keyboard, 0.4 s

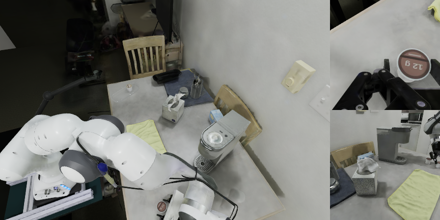R -14 912 168, -64 71 30, 41 -2 91, 64. Camera 954, 0 76 65, 100 0 0

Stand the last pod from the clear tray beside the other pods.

-
